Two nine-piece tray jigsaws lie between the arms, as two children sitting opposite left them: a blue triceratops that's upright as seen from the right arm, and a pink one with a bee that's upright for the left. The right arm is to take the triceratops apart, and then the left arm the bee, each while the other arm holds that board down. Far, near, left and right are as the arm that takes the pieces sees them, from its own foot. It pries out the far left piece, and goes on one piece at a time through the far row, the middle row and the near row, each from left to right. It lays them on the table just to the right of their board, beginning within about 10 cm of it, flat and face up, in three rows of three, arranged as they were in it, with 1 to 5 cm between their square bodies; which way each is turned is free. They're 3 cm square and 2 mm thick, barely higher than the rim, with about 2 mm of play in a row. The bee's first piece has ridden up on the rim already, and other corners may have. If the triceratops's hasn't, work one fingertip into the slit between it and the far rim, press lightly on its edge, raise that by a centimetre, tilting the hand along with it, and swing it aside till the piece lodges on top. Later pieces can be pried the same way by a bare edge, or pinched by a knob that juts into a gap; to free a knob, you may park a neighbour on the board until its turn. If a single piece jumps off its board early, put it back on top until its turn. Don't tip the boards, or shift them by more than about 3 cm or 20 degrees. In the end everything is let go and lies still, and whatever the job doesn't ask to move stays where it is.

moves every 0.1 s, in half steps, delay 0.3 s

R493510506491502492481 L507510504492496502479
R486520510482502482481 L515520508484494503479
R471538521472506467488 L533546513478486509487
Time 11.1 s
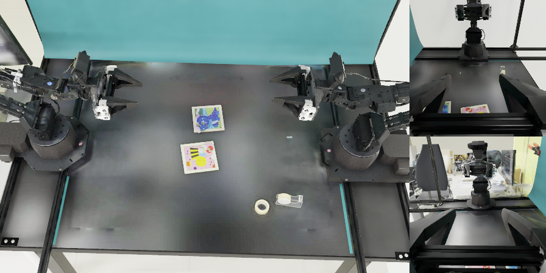C556 R545731448401488504504504600061 L459737450600501495495498400062

R459546533464510456500 L547564520475480514500
R447564547457520444500 L564586525477470521500
R436576554450526435500 L572598533481460526500
R428590560444534429500 L585604536490448530500
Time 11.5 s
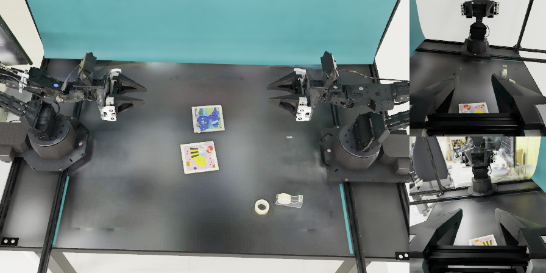C556 R542738449400504506507515599043 L463743452600505501501488401042

R421600566444540422500 L592608538496440530500
R419604571448544421500 L595612539504432530500
R415606574446548422500 L595616541511424530500
R415606573450554427500 L590610537512418526500
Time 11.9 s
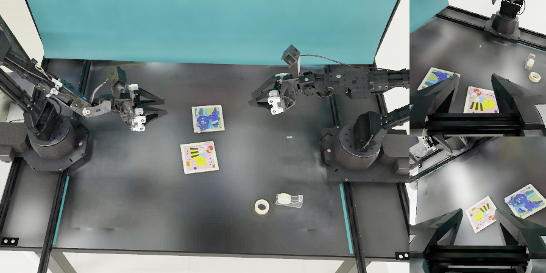C556 R531754457413548513534538586042 L477763458594524525529481406042

R416604570455556430500 L584604532510416520500
R423594566463556438500 L575586528501418512500
R429586564469554444500 L565574525496422507500
R438568558477548455500 L549546517490434503500
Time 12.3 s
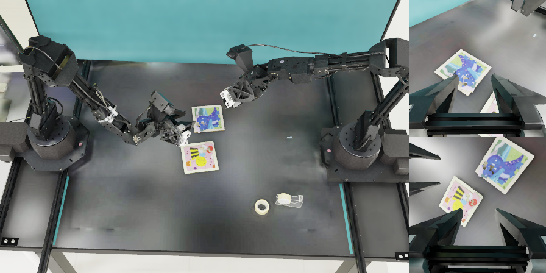C556 R519773467447584512571536561042 L491783464571537560566495425042

R444554552481544462500 L534524517488442501500
R459528539488536472500 L520500513491466498500
R471510529492530479500 L512484507494484495500
R481486520498518492500 L509478504496496495500
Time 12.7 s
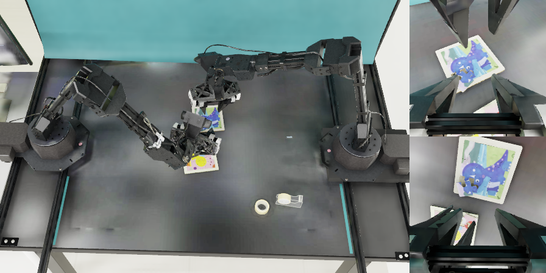C556 R506795478490599503597509525042 L503801469530542586594502466042

R487474514501508502500 L509474502
R491468511502504506500 L509474504
R493468510502504506500 L509474504
R493468512504504507500 L509474504
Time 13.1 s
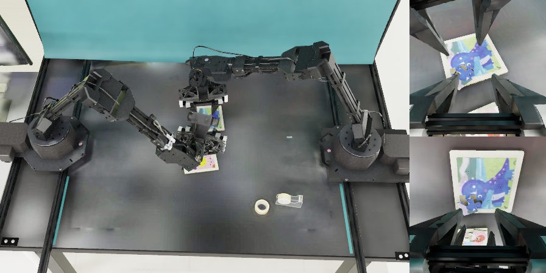C556 R502802481505600498599495510042 L504804470520545587597502476042

R495468512504504507500 L508476500
R495470512504502507500 L506480500
R496472507502502506500 L506486498
R495478506 L502494499
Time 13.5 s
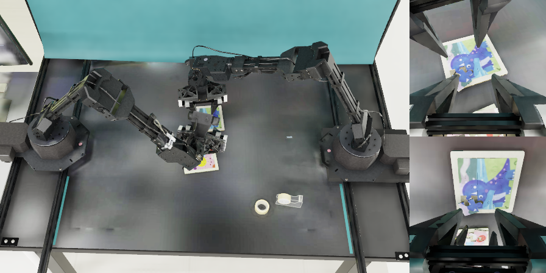C556 R501802481505600497599495509042 L504803470520545587597502477042

R498486501
R499494498
hold
hold
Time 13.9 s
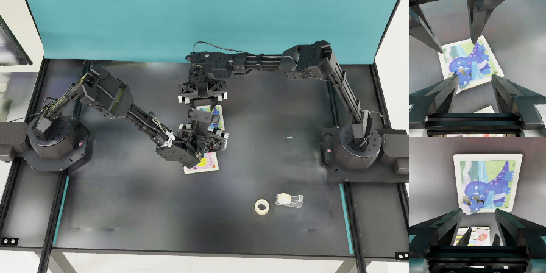C556 R501799482503600498600497508042 L505801470521545587597500476042

hold
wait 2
R496510495500488500500 L501506504500498500460
R492518488500478500500 L502512508500498500460
R489534476500462500500 L506526513500498500472
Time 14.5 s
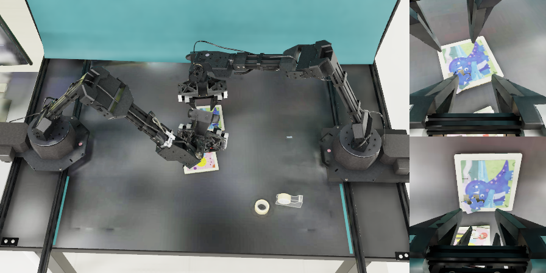C556 R501798482503600498600498508042 L505801470521545587597500476042

R486550467499452498500 L507538519501498502491
R489556463499454496500 L505544517
R496560466498462494500 L504542515
R507558473498478494500 L501540510
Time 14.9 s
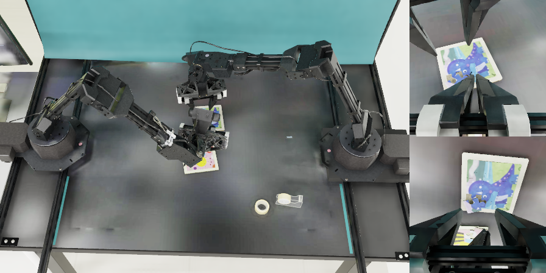C556 R499799482500600499598500522042 L506801471521545587597499477000

R514558477498490494500 L499538504
R515548481498494492500 L498532501
R513538486498496492500 L496524501
R511532488498496492500 L496522501
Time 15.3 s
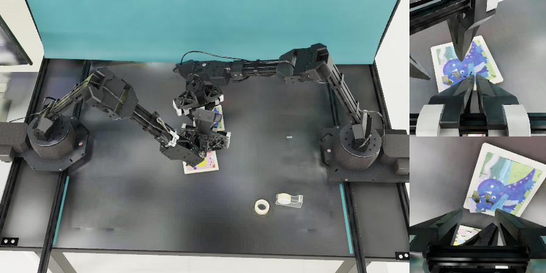C556 R497803478499600500592501539042 L507804473521545587597499477000

R512530490498496494500 L496520501
R509528489498496494500 L496520501
R510528491498496494500 L496520501
R507520490498496494500 L496516501
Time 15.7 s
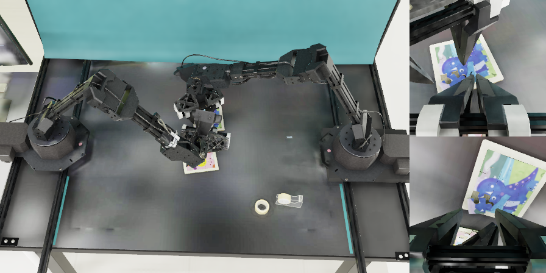C556 R498806477500600499592501539042 L507806473521545587597499477000

R505514494 L498508501
R501506498
hold
hold
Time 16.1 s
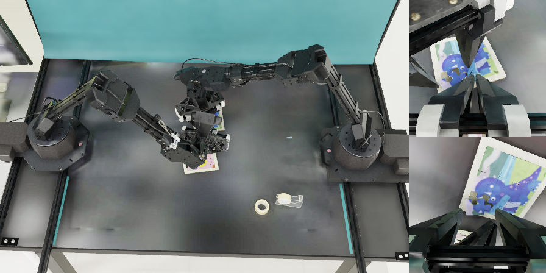C556 R499808476502600499591499541042 L507808473520545587597500477000

hold
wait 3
R499506498500500500510 L501504502
R499512496500500500510 L500506500
R498514494501500502496 L500510500
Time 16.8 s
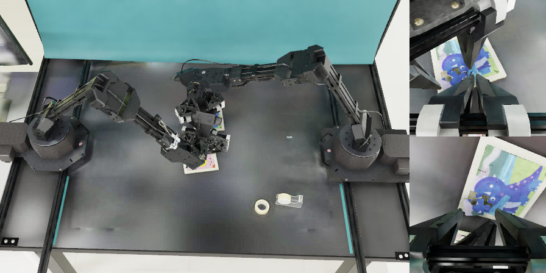C556 R499809475503600499591498541042 L507808473520545587597500477000

R500514494501500502493 L500510500
R500514494 L498514499
R501516496 L494520500
R501512498 L489524499
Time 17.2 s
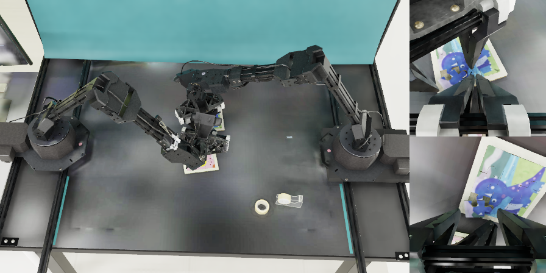C556 R499811475503600499591498541048 L507809473520545587597500477000

R501508498 L486528496
R501506498 L486526496
R501504498 L484524496
R501504498 L486522496
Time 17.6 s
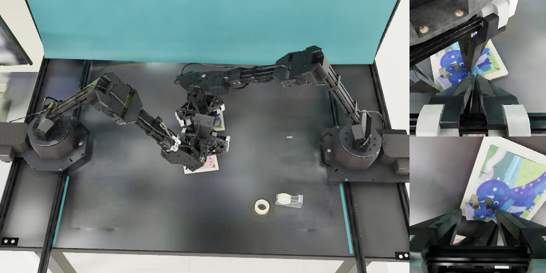C556 R499812475502600499591499542044 L507811474521544587597498478000

R503506497 L486522496
R501504498 L486522496
R501504498 L486522496
R501504498 L486522496
R501504498 L486522496
R501504498 L486522496
R501504498 L486522496
R502504499 L486522496
R501504498 L486522496
R501504498 L486522496
R502504499 L486522496
R502502499 L486524496498498507500
R501498498 L486524496498498507500
R502500499499500498495 L484524496498498507500
R503502497499500498495 L484524496497498505500
R504502499499500498493 L484524496498498507500
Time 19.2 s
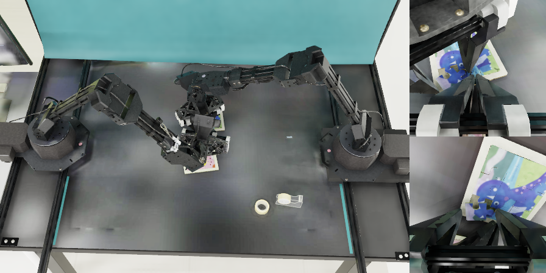C556 R499813475502600499591499542044 L507811474521543588597498477000

R504502499499500498495 L484524496498500507500
R504502499 L484524496498500507500
L484524496498500507500
R504502499 L484522496497500505500
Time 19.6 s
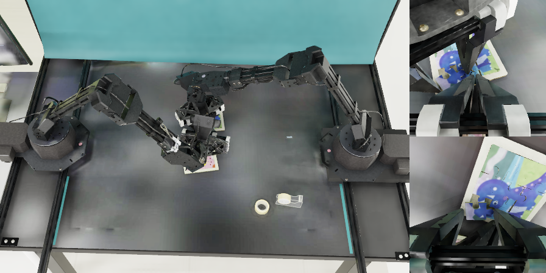C556 R499813475502600499591499542039 L507811474521543588597498478000

L486522496497500505500
L486522496498500507500
L486522496498500507500
L484524496498500507500
L484524496498500507500
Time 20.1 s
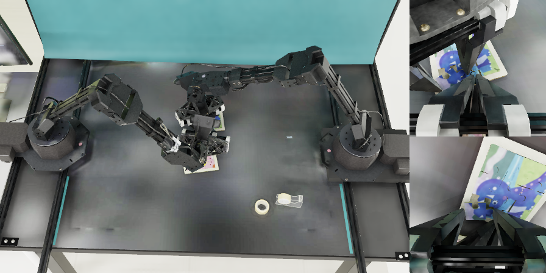C556 R499813475502600499591499542037 L507811474521543588597497478000

L484524496498500507500
R500502500500500500464 L486522496498500507500
R500500500500500500464 L486524496498500507500
R500500500500500500466 L484524496498500507500
R502502499500500500466 L484524496498500507500
R500500500500500500466 L484524496496500507500
R498496501 L486524496496500507500
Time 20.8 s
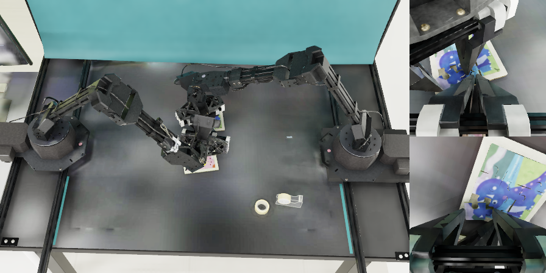C556 R499813474502600499591499542035 L507811474521542588597497478000

R498492501501500502490 L486524496498500507500
R496488501 L486524496498500507500
R494484502 L484524496498500507500
R494480502502500506490 L484524496496500507500
R490472503502500508490 L484524496496500507500
R490474503502500508490 L486524496496500507500
R490474503502500506490 L486524496496500507500
R492474502502500506490 L486524496495498506500
R490474503502500506490 L484524496496500507500
R490474503502500506490 L484524496498500507500
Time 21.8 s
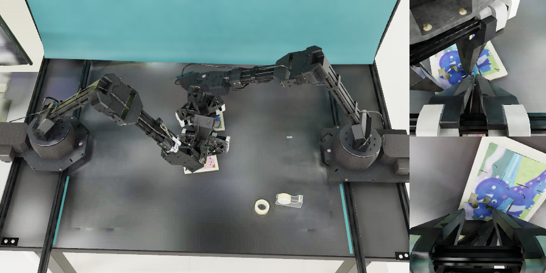C556 R500813474502600499591498542035 L507811474521542588597497478000

R490474503502500506490 L484524496496500507500
R488474503502500508490 L486524496496500507500
R491480505502500506490 L486524496496500507500
R493490504 L486524496498500507500
R497496503 L484522496496500507500
R497496503 L484524496496500507500
